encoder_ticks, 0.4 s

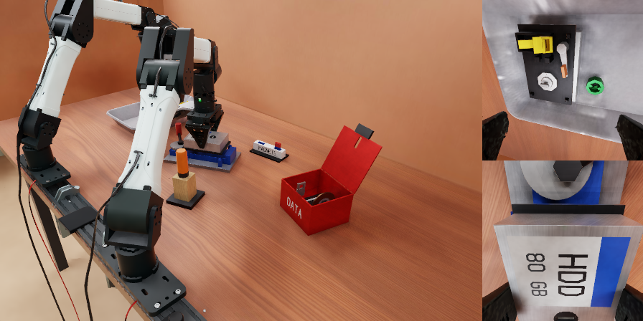R joints 37 139 122 -73 0 -83, 383 33 72, 1 1 -100, 88 48 2, 74. L joints 14 126 112 -61 0 106, 471 381 130, 25 8 -97, -97 1 -25, 90. Camera -183 -695 521, 60 62 -50, 72 -70 0
2467,3624,3441,1219,2046,1108,74,2212,3487,3324,1353,2046,3251,90

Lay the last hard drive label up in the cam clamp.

2462,3635,3442,1220,2044,1108,32,2212,3487,3324,1353,2046,3251,91
